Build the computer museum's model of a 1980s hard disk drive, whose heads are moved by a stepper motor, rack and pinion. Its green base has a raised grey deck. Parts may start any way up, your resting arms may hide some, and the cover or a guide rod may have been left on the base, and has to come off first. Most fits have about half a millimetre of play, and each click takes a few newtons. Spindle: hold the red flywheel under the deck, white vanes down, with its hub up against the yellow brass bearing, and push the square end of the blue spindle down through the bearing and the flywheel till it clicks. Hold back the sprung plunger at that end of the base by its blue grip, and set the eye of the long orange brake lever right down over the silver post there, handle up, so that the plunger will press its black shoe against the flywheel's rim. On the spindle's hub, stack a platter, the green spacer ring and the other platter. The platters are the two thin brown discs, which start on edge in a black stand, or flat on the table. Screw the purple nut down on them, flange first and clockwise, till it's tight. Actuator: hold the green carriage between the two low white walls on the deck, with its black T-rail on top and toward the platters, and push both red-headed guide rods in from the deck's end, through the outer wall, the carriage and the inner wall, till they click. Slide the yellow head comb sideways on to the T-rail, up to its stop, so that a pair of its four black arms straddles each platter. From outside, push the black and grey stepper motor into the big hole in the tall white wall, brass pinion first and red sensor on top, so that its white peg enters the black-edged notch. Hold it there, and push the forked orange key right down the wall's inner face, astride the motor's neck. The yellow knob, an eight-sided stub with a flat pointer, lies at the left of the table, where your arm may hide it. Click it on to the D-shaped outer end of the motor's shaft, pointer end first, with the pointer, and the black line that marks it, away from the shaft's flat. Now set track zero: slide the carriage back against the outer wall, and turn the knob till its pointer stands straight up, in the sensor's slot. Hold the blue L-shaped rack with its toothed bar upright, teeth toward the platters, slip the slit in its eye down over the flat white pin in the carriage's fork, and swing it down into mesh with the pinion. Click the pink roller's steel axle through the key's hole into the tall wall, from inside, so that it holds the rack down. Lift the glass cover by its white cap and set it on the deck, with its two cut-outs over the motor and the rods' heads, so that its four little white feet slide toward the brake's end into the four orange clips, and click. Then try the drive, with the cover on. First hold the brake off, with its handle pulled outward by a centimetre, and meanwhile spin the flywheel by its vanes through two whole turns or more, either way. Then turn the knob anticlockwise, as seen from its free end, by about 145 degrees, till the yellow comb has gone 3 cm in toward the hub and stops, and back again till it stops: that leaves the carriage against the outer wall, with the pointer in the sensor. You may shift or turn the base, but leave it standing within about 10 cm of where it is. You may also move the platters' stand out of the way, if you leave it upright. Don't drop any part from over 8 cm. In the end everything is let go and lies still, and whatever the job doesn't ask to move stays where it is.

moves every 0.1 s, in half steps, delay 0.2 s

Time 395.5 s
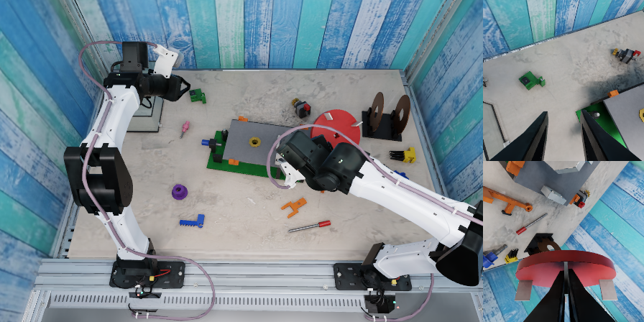C560 R545680363522562576450441563003 L454682418549565558584483449031

R430442534535506526498 L554432423494524494500
R424442530535506528498 L552432415494526494500
R408434529537504530498 L559428407492528494500
R427446526533504528498 L548436420494524494500
R425464524531504528498 L544434416494524494500
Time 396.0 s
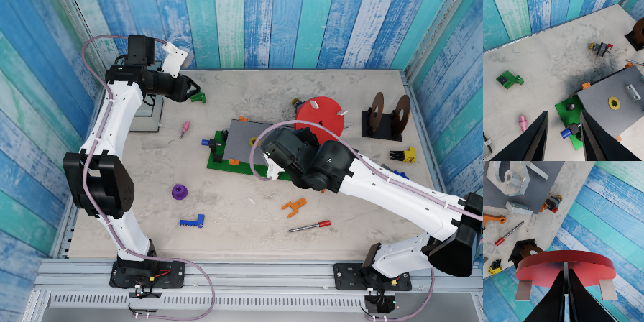C560 R533671365514553584455428553003 L464675409556567549577478440031

R417480526531506528498 L543436408492524494500
R397488525531504530498 L549434396492528494500
R415486524527504527498 L541440412494524494500
R415484522528506533498 L541442410494524492500
R413482522532508540498 L541446406492526492500
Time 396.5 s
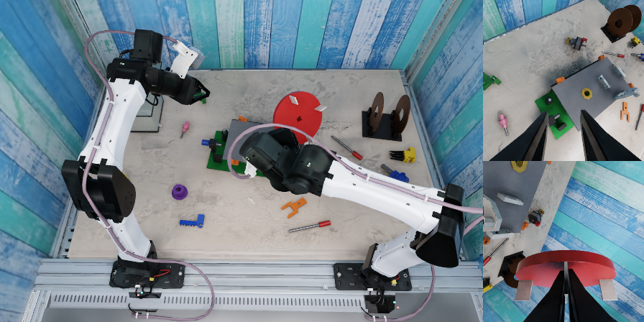C560 R519670367508545589460420544003 L472668398562568539569474433031

R395490521534508546498 L549446396491530490500
R413492520530508540498 L539448410494526492500
R427496514524508533498 L541450412497524490500
R443496511523508529498 L540454416499524490500
R446502507519506525498 L544456418499524490500
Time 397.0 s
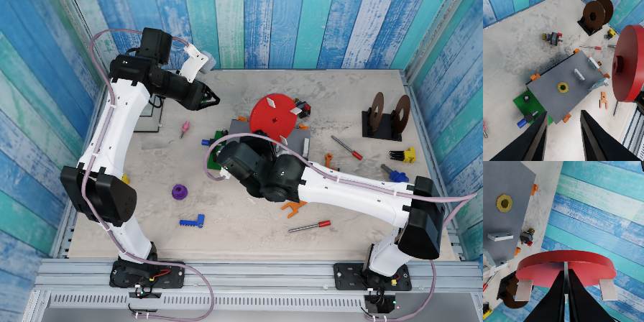C560 R505672368502537593470412536003 L479663388568568528560470426031

R450506505517506523498 L540458424499522490500
R464504506515506519498 L525462441498516492500
R474500507513508517498 L520472453498512494500
R482496509511508517498 L520478459500510494500
R484498507511506515498 L522482461500510494500
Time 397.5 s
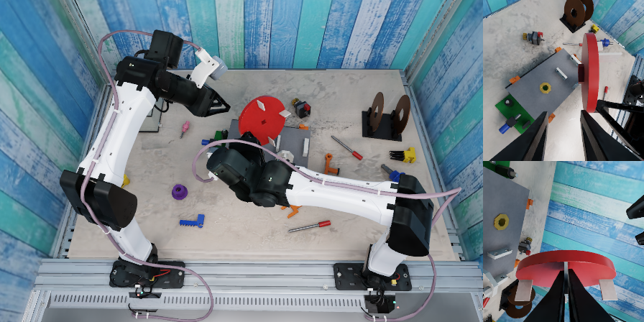C560 R499673368500533594475409532003 L486660380572567521553468421031

R482498507511506515498 L520486465500508494500
R482498507511506513498 L518490469500506494500
R486500507509506510498 L517492473500506494500
R488500505505504510498 L519490475502504494500
R494496504503502510498 L515486479502504494500
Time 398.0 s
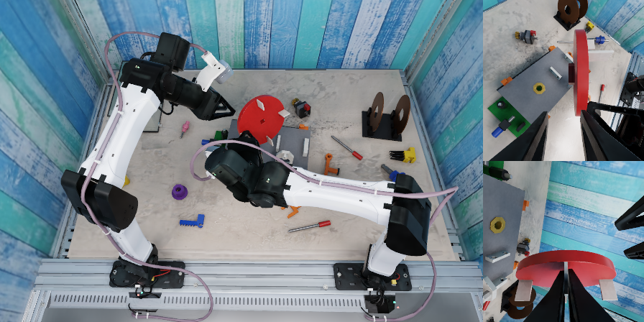C560 R498673368501530595477407530003 L489662378572567517550467420031

R496494502504500508498 L509482478502502494500
R498496500 L505480482
L503480482
L503482480
L501482480
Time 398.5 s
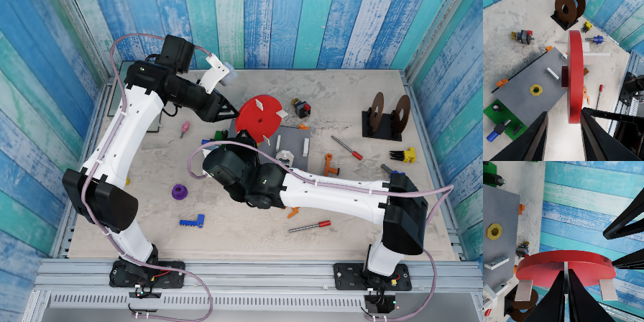C560 R497673369501528596482405527003 L491662378573567516549467419031

L501482482
L503486488
L502496494
L504502496
hold
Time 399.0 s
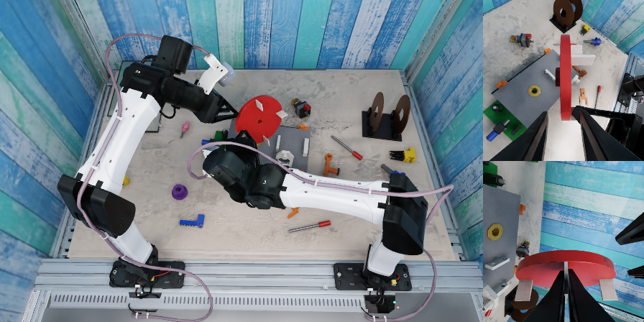C560 R497673369501528596482405527003 L491660375574565518548468419031

hold
hold
hold
hold
hold
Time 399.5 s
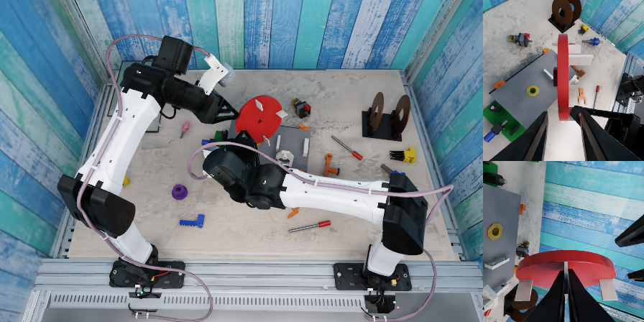C560 R497673369501528596482406527003 L491660375574565517548467419031

L515508513502498500500
L527514521504496498500
L533520528506494498500
L524518531506492500500
L517518529504492502500
L511520525504494504500
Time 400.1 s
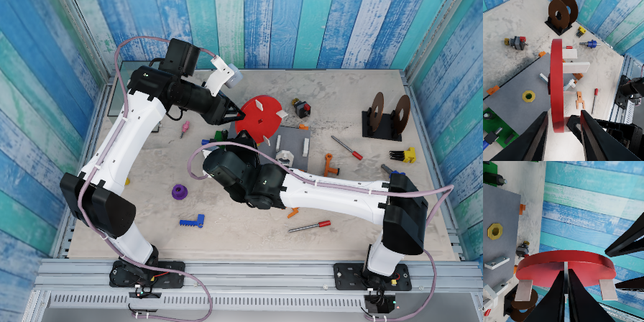C560 R497673369501528596482406527003 L496661375576563516546466418031

L509528520500494506500
L509532518500494508500
L507530520500494508500
L505532518499496510500
L503534516497496510500
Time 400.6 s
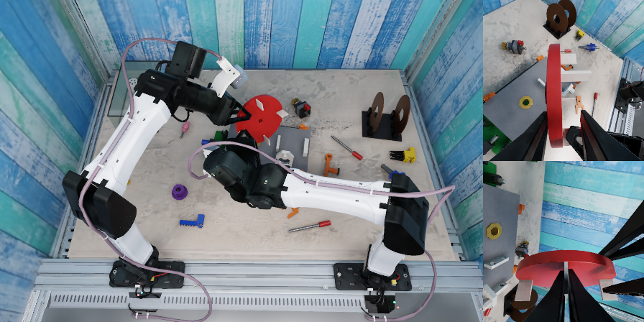C560 R497672369501528596482405527003 L499662376577561517545466418031

L501534516497496510500
L501534516497496510500
L499532516497496510500
L499530516498496508500
L499528516498496508500
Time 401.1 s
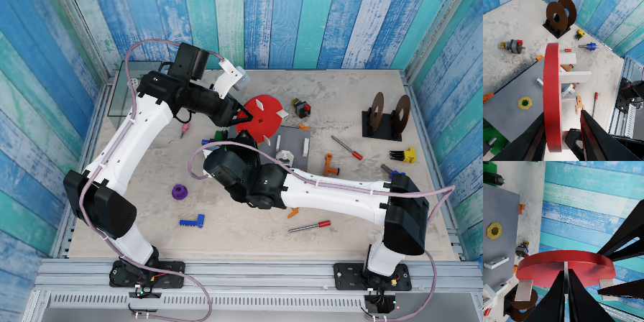C560 R497673369501528596482406527003 L500663375577562516545466417031

L499528516498496508500
L497522516498496508500
L497516514500496506500
L498506508
L498498502
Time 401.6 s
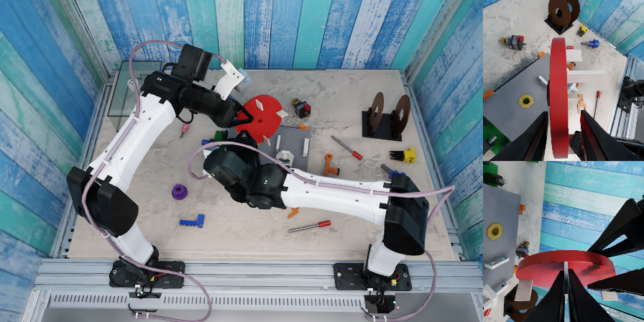C560 R497673369500528596482406528003 L500667377575564516547466418031

L498496500
L500496500
L500494500
L500496498
L500496498
L500496498
L500496498
L500496498
L500496498
L500496498
L500496498
L500496498
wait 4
L500496498500500500479
L500496498500500500479
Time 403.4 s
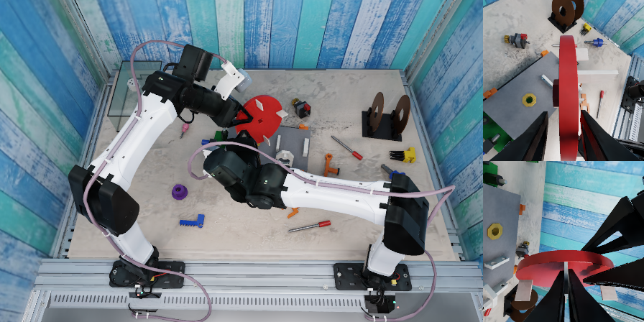C560 R497673369500528596482406528003 L500667378574565517548467419031

L500498500500500500488
L496498504
L496498504
L496498504
L496498504500500500488
L498498502500500500488
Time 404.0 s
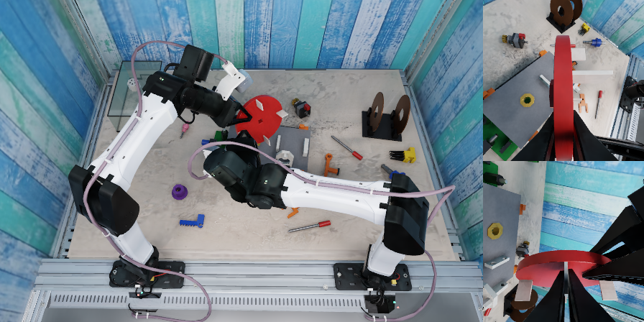C560 R497673369500528596482406528003 L500667377574565516548466419013

L498498500500500500488
hold
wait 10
R500500500500500500515
R500500500500500500515
R500502500500500500512
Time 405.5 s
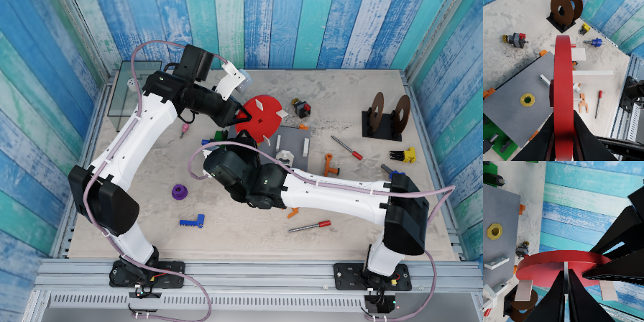C560 R497673369500528596482406528004 L500667377574565516548466419013

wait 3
R500500496
R500498492
R501494480
R502492470
R505486448
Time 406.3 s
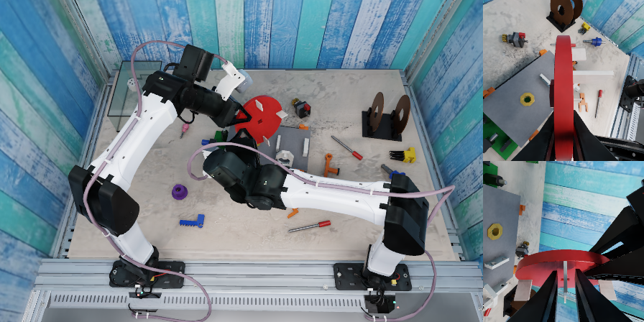C560 R496672368500528596482406527017 L500667377574566516548466419013

R507478434
R517450449
R529424471500506504500
R547408490500508504500
R556404495500508502500
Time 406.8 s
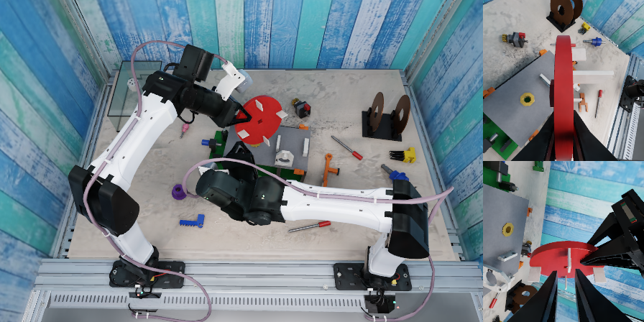C560 R495670358497528596479406527017 L500667377574566516548466419013

R560410495498508500500
R548438498498506498500
R559468517494512508500
R572492536487520515500
R564500537487518517500
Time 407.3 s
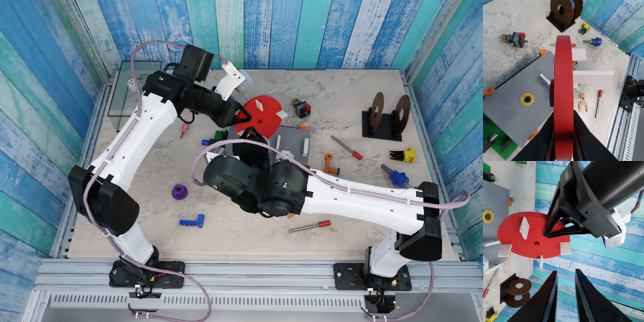C560 R502653356498528596485405527017 L500667377574566516548466419013

R562514539483520525500
R558526537480520533500
R545528530482516529500
R550534533482518533500
R554544531480520535500
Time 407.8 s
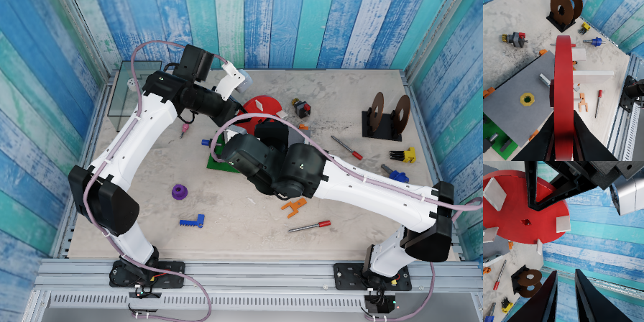C560 R514652364509533594501406533017 L500667377574566516548466419013

R566552533478526539500
R572554536478530543500
R569556528478530545500
R567556521480530545500
R567554517480530547500 L498516492497496512490
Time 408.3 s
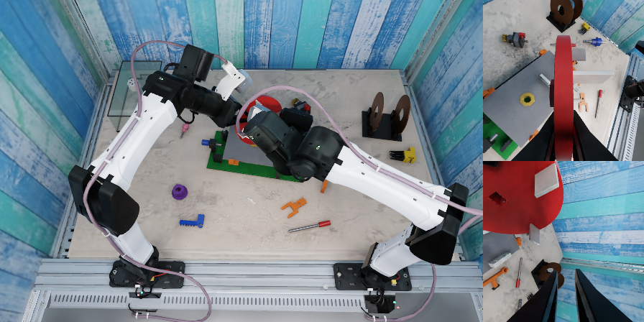C560 R527657372516542589527411537017 L500667377574566516548466419013

R567554513480532547500 L495532482495492522490
R566554509482532547500 L496550460494490536490
R564554505482532547500 L497564440492490546490
R560554501484534545500 L484576423489488556490
R560552499484534545500 L464578420491484562490
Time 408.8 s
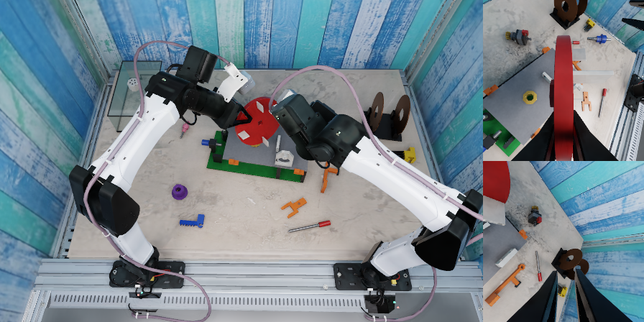C560 R542664377523553582557425533017 L501669376570570518551470419013

R558552495484536545540 L442566423499480564490
R559552491484536545540 L432556426507480566490
R557550487486538545524 L421544430513480565490
R553550485486536545500 L415536438519480565490
R533540486488526535500 L422528458515482553490
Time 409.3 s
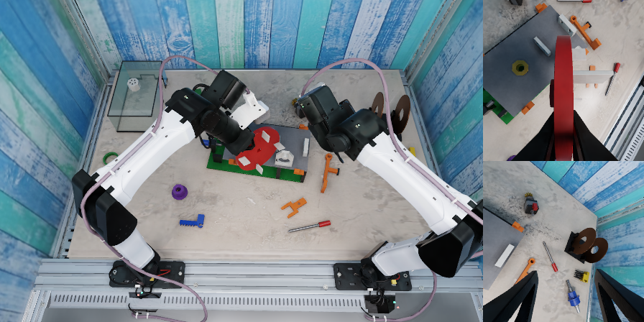C560 R556670378527563573580443519057 L501679362547586519559486420013

R527538483488524533500 L422522466518482549490
R523536483488522529500 L421518472520484547490
R531538484488524529500 L424516468520486545490
R523532485489518523500 L431512474516488539490
R517530485491516522500 L433508483516488535490
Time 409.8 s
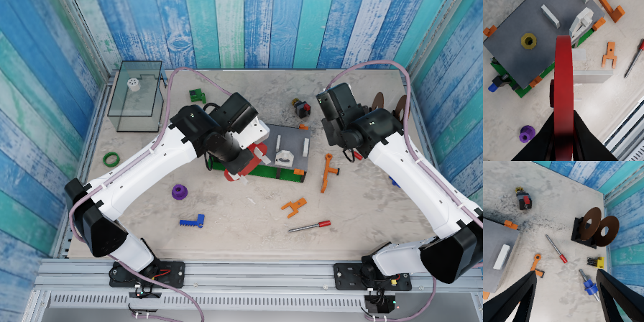C560 R564674377527569567592460504059 L495682354527592529562506422013

R513528485491512520500 L435508487516488535490
R515528485489514517500 L437508485516490535490
R515526487491514518500 L439504483516490533490
R513526487491514518500 L437504485516492533490
R515528485491514518500 L437502485516492533490
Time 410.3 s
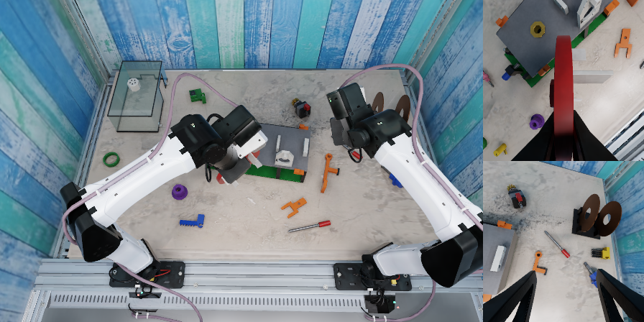C560 R568676376527572563595469495059 L491682351517592536562518424013

R511524487489510515500 L438504489514492531490
R507522486489506511500 L444504491513492527490
R501518488491504510500 L448506493511492525490
R499518490492502508500 L452504494509492522490
R501518490492502508500 L454504494507492522490
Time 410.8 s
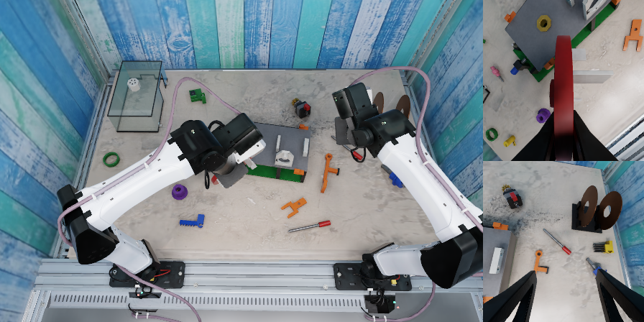C560 R570677375527574561596474489059 L489681350512591540561525425013

R501516490492500506500 L456506494507492520490
R501516490492500506500 L460504496507494518490
R500510492494500504500 L468502500507494514490
R500506496 L480498505505496510490
L490498505504498506490
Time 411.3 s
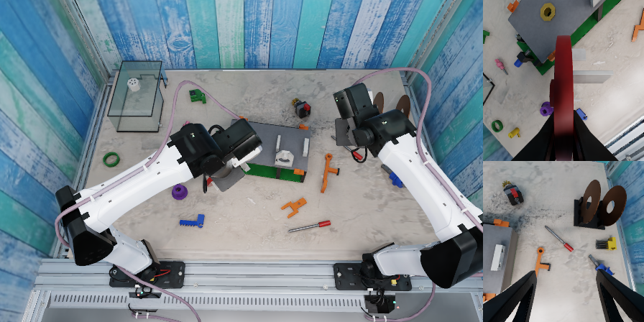C560 R570679374525577559597477489059 L485682348505591542561530427013

L496500504
hold
hold
L504500500
L504502500
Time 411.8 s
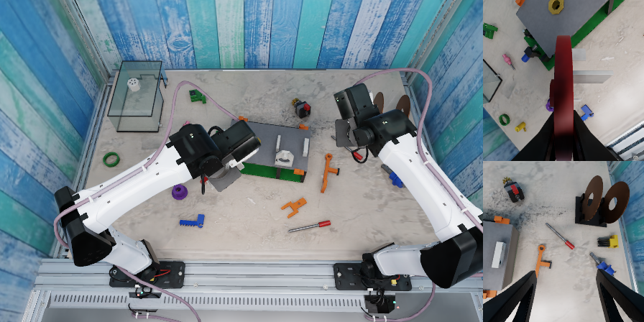C560 R570680374524578558597478489059 L482682349501590544561534429013

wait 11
R516508495499514510500 L488492493511502511490
R531516490499526520500 L471484486525502521490
R541522482498536530500 L457474484537504528490
R539526476498538536500 L439464485544500532490
R533524474500540538500 L430448492551498529490
R529526471498540538500 L428440498555498529490
R524528471498540540500 L438442503557500527490
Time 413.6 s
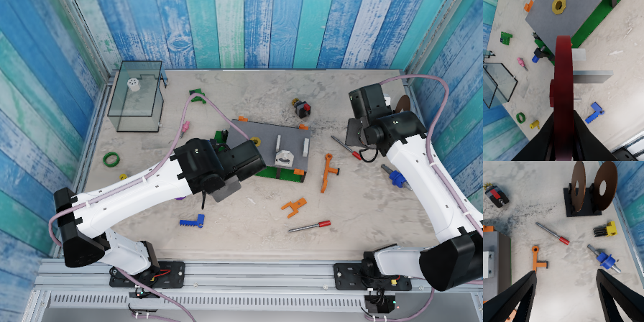C560 R579682372526580553595488471059 L481680345496583556552550430013

R524528469498542540500 L448446505559502529490
R518526469498538538500 L485470515557500527490
R514522471498536536500 L517492525555500525490
R507520474498530530500 L535506530549498521490
R505520476499526528500 L553524527545500518490
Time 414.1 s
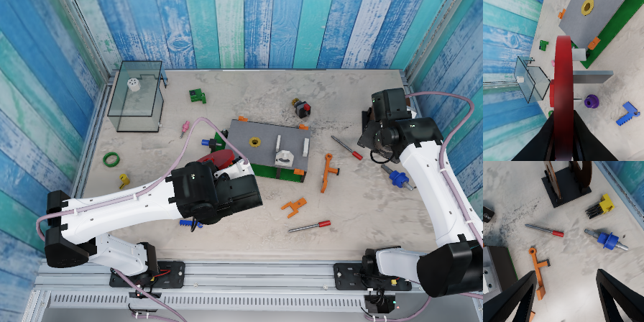C560 R586686368523585547583507445059 L476674343489563577539574445013

R505520476499526528500 L561532521541504512490
R507518476499526528500 L567536517542506508490
R501514482499520522500 L549522515536504504490
R499514480499518522500 L546528510534506506490
R499514480499520522500 L544536504534508510490
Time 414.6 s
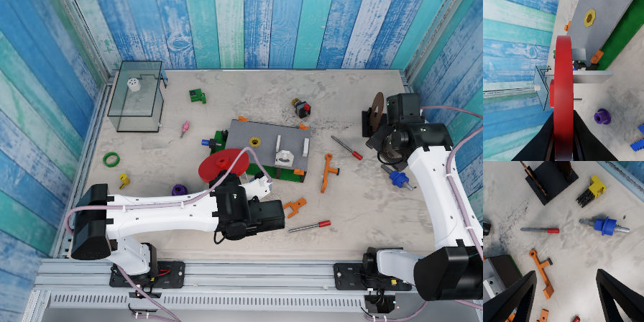C560 R591689364520588543570519431059 L487684345485546587526587458013

R503516476499524524500 L548552500535510516490
R499512480497520520500 L538540500531508514490
R497514480497520522500 L532540498530508510490
R499514480499520522500 L528540495532510510490
R501516476499524524500 L530556492531512514490
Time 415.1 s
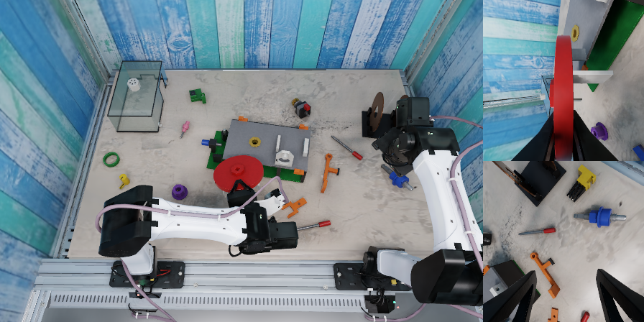C560 R593691362517589542557526422059 L495695344487535593516593467013

R497514480499520520500 L524548491527512513490
R497514480499522524500 L518550497523510511490
R499516476499526528500 L514552499522508507490
R499516476499526526500 L510550501520508509490
R497516474499530528500 L506552502515506513490
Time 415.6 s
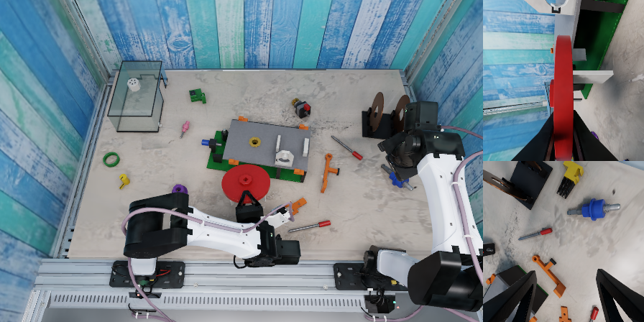C560 R595692359514591540541531415059 L499708342490527596508596474013

R495516472500534532500 L502544506513506511490
R500520468500540536500 L500536508513504511490
R500520468500542538500 L493532510513504513490
R497522478500542538500 L491522512513502513490
R499526488502542540500 L487516511513502513490
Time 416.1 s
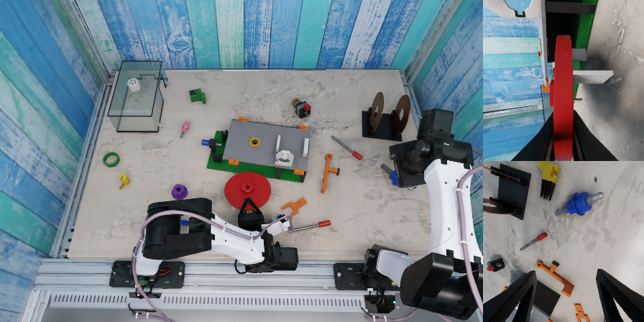C560 R599695354510592539515537408059 L500720342492525596504597475013

R502532500502542540500 L490506509513502513490
R509536512504544540500 L490498509513502513490
R515536525506542538500 L491494510513500511490
R518540533506542538500 L490492509513500511490
R520540533508542538500 L490492509513500511490
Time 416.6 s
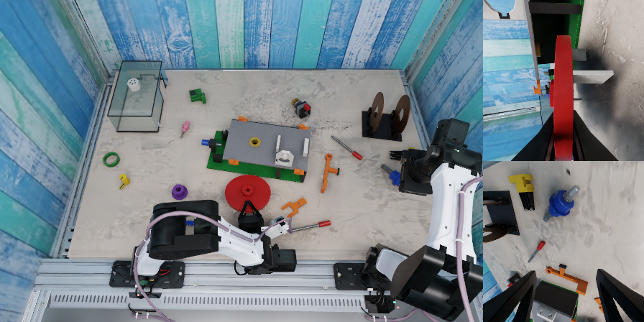C560 R603699351504593537480537409059 L500724342493526596502597475013

R522538531508544538500 L490490509513500511490
R525538529508544538500 L490490507512500509490
R525538527510544539500 L490492507510500509490
R523540525510542539500 L492494504506500506490
R523540523510542539500 L494498502
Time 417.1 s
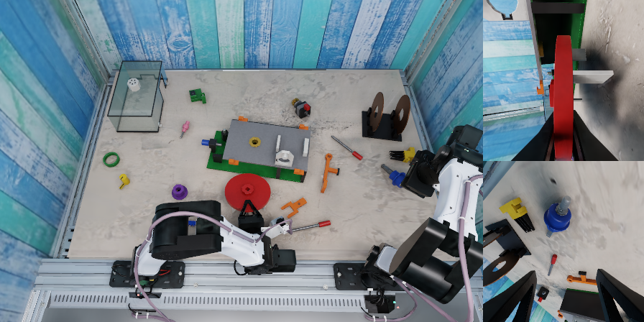C560 R610707354497592539447532421059 L500723343493521597500598478013

R525542523510542539500 L496500500
R523542521510538537500
R513534519510530531500
R503530522509518522500
R495528524507510516500
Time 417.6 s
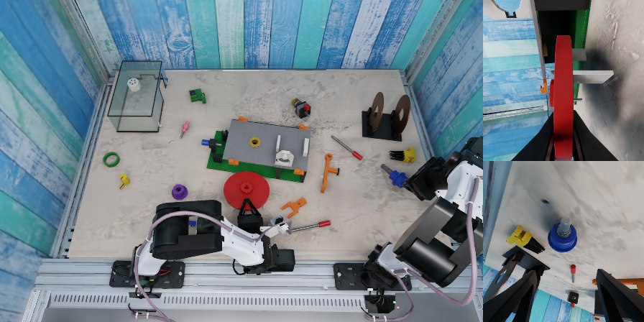C560 R617714355493590543422522441059 L499722343492519598498598481013

R493530522505504514500
R491530518503502512500
R489528517503502512500
R489526515503500512500
R487528515503500512500
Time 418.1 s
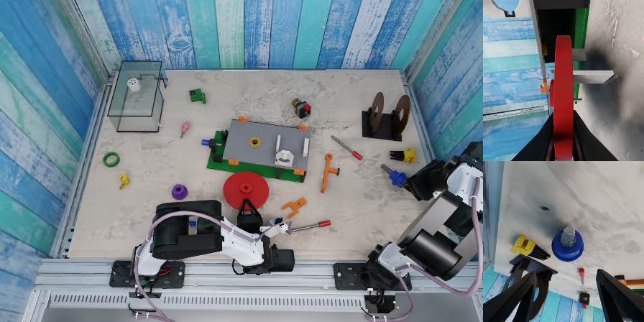C560 R618718357492588546417520448059 L499722343492519598497598481013

R487524515503500510500
R485520513503498510500
R485514511501498510500
R486512509501498510500
R484512507501498510500
